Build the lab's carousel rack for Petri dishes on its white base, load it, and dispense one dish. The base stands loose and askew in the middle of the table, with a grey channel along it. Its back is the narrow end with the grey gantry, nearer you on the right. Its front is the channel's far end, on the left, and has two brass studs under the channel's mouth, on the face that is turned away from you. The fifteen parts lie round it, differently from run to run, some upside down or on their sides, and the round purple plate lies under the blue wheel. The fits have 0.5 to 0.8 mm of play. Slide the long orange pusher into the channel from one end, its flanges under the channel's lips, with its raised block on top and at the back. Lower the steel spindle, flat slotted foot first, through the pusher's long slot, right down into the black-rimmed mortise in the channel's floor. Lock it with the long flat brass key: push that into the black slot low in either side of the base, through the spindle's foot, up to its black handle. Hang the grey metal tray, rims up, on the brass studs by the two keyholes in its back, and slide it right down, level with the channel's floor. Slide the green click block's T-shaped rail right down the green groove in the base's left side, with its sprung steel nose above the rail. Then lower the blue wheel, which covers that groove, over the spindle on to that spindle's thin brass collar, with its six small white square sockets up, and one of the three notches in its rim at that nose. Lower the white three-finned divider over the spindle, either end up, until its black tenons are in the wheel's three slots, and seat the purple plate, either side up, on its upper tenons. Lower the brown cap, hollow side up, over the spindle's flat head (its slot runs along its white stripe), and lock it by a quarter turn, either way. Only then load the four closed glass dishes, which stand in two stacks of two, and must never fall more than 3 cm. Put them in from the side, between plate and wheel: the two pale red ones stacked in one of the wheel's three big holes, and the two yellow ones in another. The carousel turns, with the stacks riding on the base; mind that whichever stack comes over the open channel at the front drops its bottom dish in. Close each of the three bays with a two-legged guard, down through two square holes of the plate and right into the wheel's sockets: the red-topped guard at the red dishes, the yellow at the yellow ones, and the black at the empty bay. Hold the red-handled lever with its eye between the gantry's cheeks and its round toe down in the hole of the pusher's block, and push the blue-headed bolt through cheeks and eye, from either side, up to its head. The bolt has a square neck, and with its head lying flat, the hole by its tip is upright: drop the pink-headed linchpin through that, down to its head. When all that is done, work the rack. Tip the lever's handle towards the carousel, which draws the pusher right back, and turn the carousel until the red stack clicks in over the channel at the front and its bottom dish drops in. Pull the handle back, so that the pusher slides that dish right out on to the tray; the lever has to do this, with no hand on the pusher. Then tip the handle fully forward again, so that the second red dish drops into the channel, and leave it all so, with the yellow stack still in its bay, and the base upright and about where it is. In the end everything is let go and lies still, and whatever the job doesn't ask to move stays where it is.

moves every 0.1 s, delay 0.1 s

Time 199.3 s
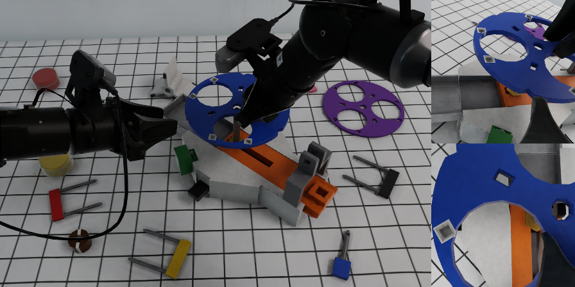C550 R508605355462587530564501576024 L480597344580538547557475422033

R502497505
R502497505
R502497505
R501497504
R501497503
R500497503
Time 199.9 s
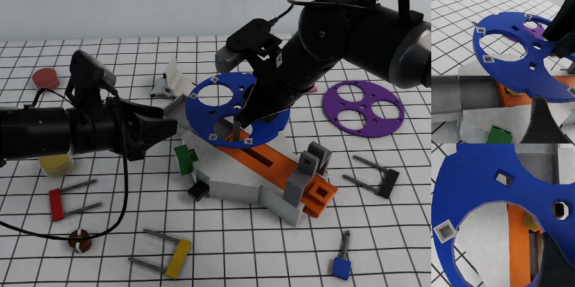C550 R509605356463587532565500576024 L480597344580538547557475422033

R500497502
R500498501
hold
hold
